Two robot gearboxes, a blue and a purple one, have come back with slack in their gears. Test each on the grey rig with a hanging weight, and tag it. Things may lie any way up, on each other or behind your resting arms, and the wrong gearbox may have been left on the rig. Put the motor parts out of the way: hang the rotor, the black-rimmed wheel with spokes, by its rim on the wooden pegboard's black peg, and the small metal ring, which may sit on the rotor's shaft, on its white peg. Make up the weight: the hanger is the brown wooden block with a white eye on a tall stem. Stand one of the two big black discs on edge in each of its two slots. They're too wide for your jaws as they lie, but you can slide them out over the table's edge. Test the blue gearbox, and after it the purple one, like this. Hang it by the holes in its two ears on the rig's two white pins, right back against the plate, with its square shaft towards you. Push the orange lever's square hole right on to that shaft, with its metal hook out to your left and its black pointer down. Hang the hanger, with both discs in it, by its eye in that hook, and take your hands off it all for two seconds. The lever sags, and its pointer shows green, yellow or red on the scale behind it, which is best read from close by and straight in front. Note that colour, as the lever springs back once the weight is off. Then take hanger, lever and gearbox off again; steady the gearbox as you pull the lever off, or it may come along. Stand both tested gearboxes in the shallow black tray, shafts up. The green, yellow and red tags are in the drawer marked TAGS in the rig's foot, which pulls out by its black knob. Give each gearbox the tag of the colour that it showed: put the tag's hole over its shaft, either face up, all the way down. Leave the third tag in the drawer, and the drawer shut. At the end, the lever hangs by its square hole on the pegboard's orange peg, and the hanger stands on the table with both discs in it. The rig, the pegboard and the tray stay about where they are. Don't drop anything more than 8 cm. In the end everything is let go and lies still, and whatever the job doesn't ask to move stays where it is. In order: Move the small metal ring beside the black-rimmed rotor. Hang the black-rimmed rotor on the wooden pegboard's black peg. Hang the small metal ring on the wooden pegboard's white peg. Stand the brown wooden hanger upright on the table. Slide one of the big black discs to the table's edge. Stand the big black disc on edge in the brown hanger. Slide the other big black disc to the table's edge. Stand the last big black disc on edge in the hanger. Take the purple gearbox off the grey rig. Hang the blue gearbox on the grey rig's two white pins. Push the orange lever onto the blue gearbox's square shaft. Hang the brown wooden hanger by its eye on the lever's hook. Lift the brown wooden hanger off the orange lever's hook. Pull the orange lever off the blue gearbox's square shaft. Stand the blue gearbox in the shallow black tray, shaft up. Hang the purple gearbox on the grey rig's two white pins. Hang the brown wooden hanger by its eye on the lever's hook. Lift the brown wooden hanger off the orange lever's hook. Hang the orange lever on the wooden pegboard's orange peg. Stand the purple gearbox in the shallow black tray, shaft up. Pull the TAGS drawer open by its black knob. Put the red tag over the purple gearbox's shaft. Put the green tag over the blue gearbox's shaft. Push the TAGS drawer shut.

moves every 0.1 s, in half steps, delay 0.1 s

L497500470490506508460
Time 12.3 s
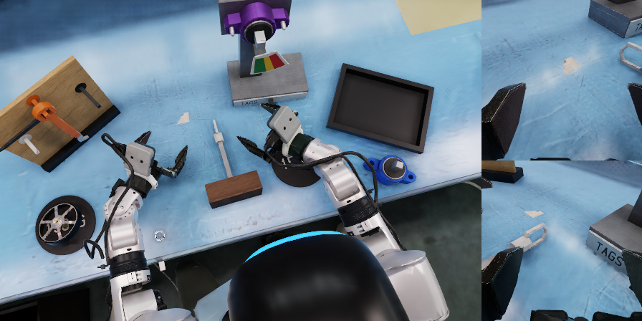C573 R502664325420527553555498584082e558648256 L458668315535529589593499463082e455645231

L493500440480512513460
L497496439480514513461
L501490440481514512480
L497492431478514513492
L493492440480512513500
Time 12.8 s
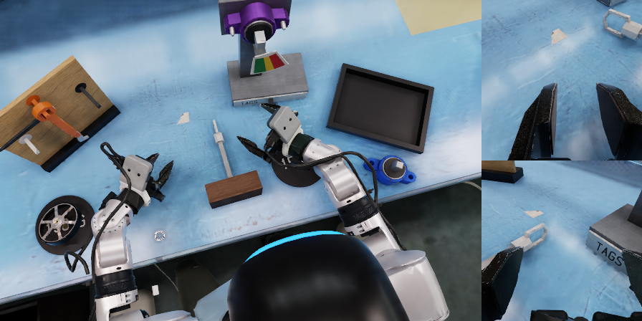C573 R502664325420527553555498584082e558648256 L456669303539545580590502456029e450642224

L495490441480512513500
L491492432478514515500
L491494438481512512500
L491492438481512512500
L489494429478512515500
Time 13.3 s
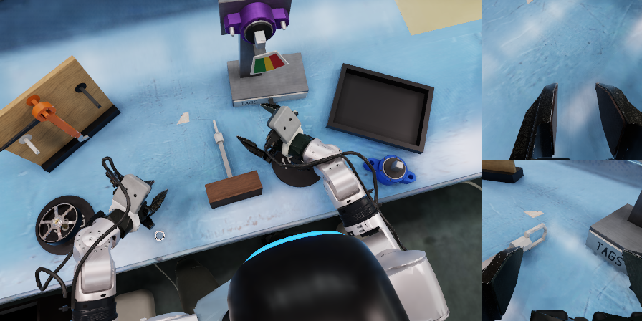C573 R502664325420527553555498584082e558648256 L455668289541562567584503446029e444635215

L489494437480510513500
L490492442482510514500
L488492441480510513500
L489494439480510513500
L491494465487506509500
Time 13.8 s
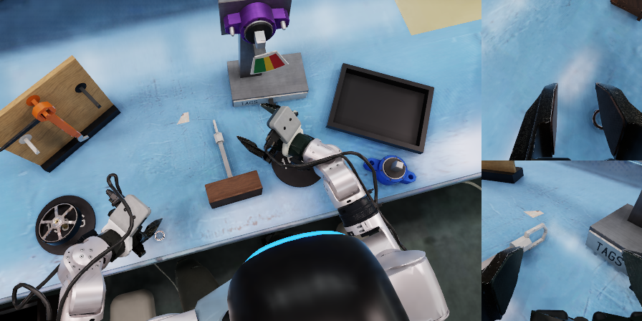C573 R502664325420527553555498584082e558648256 L453667274539576551578502437029e441627208

L491494471492504508500
L489496470492504508500
L490498468490504508500
L489496477492504508500
L489496479492504508500
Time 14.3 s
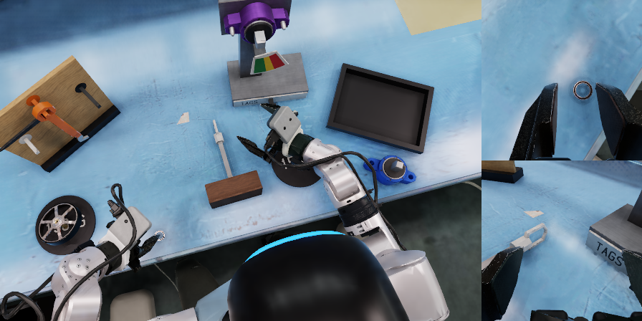C573 R502664325420527553555498584082e558648256 L453667267538582543574500433029e440622205

L489498479492502506500
L488500481494502507500
L488500482494500507500
L488498484496502509500
L488498489496500507500
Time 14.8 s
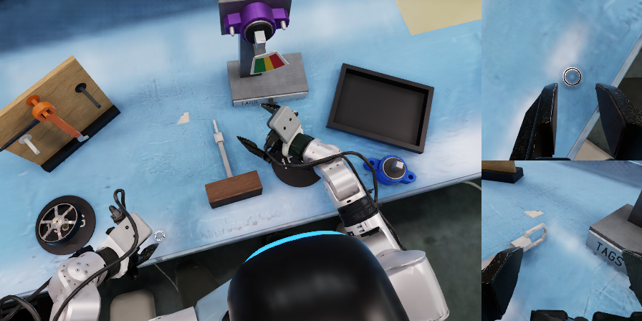C573 R502664325420527553555498584082e558648256 L453666263537584538572499431029e440620203

L487500493
L488500497
L488500497
L488500497
L488500497
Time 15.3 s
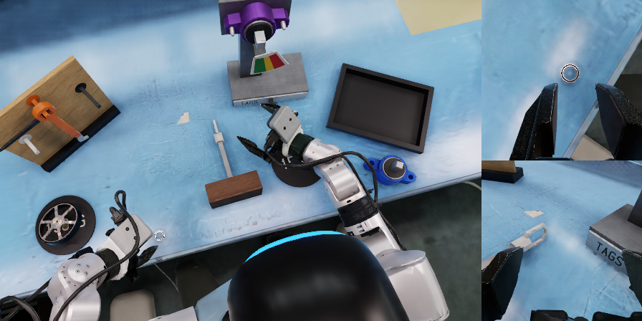C573 R502664325420527553555498584082e558648256 L452666262537585537572499431029e440619203

L490500498
L494500499
L496502499
hold
hold
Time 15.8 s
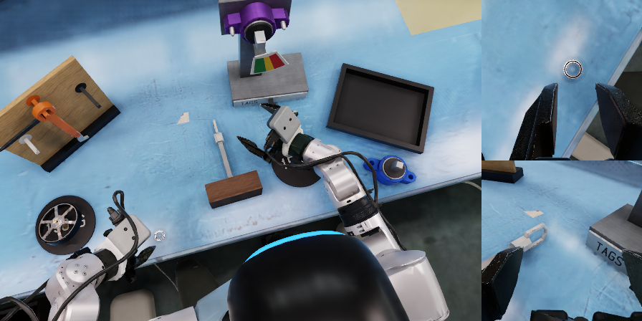C573 R502664325420527553555498584082e558648256 L451666262535586537572500431029e440619203

hold
hold
L505516503500502498500
L509530506502504499500
L507526506
L507526504
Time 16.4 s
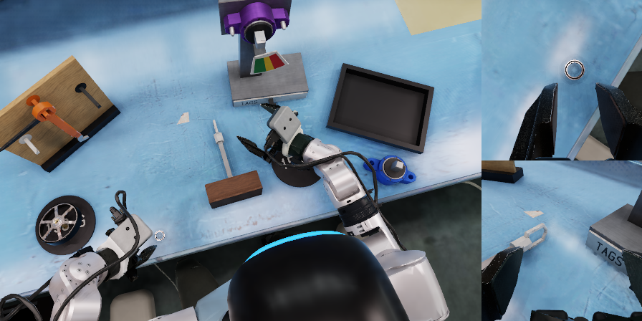C573 R502664325420527553555498584082e558648256 L451669263536586537572500430029e440620203

L509524506
L509520506
L509518504
L509516504
L509516506
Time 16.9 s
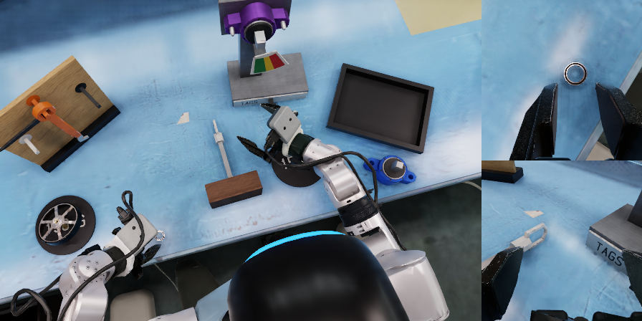C573 R502664325420527553555498584082e558648256 L452673263536586537571500430029e440622204

L509516506
L509516506
L509516504
L507512504
L506510500
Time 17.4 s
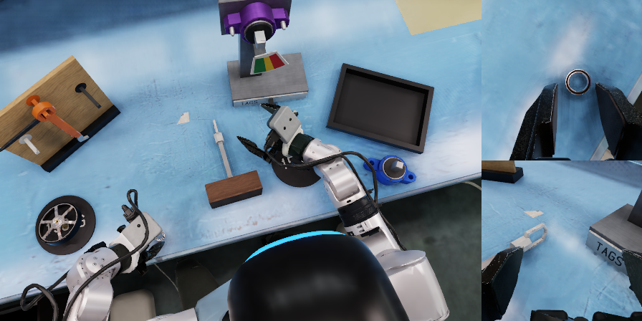C573 R502664325420527553555498584082e558648256 L453676265536586538571502429028e441624206

L505510495
L503510495
L503510495
L504510493
L506508493
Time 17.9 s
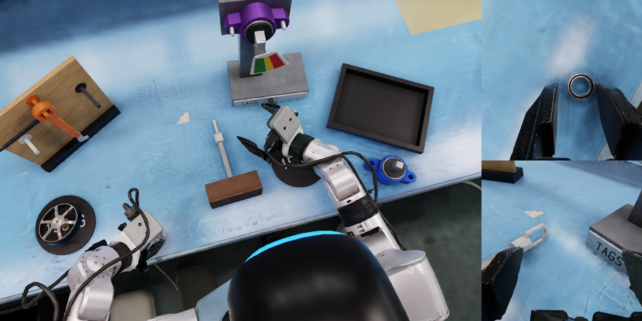C573 R502664325420527553555498584082e558648256 L454676266536585538570503429028e440624206

L506508493
L504508493
L504510493
L504510493
L504508493
L504508493
L504510493
L504506493
L502502492
L502502492497498497494
L504502493497498497494
L503502495497498497487
L503502495497498497488
L505502495497500497492
L505502495497500497494
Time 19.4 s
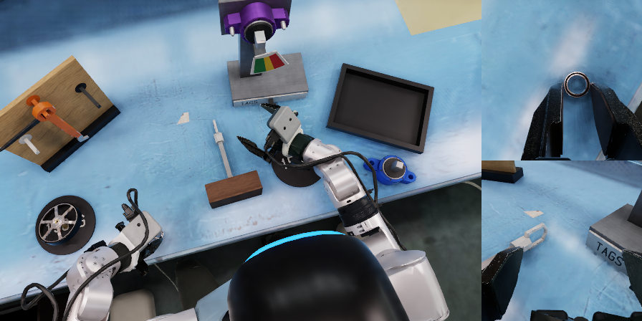C573 R502664325420527553555498584082e558648256 L453676266535585538571503429020e441624206

L505502495497500497494
L505502495497500497504
L505502497
L505502497
L503502497
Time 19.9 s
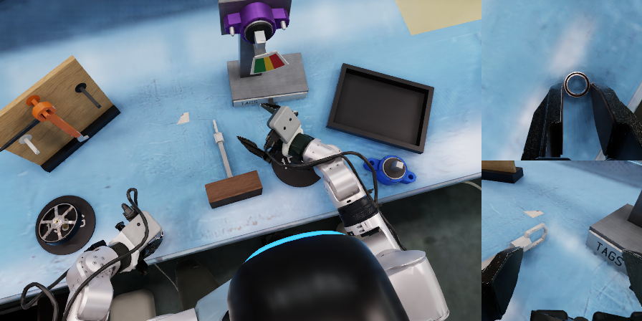C573 R502664325420527553555498584082e558648256 L453676266535586538571502430020e440624206

L503502497
L503502497
L503502497
L503502497
hold
L500470500500500500500
L498440500501500502500
L479422526517498513500
L459418555533496523500
L448432567538496528500
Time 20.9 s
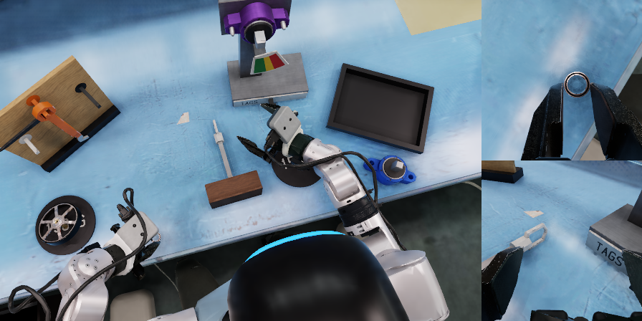C573 R502664325420527553555498584082e558648256 L452669265534586538571502430020e439621205

L441442567541496533500
L439446569543496534500
L436444570544496536500
L434444570542494536500
L433446569542494536500
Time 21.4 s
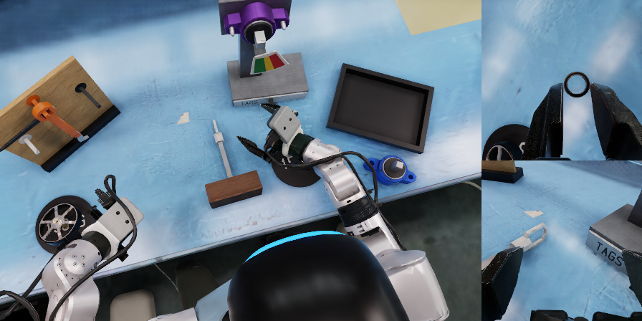C573 R502664325420527553555498584082e558648256 L443659276517579559570532436020e439621206

L436448564542494536500
L437450560542496536500
L441454551542496536500
L442458547542496536500
L446462540542496536500
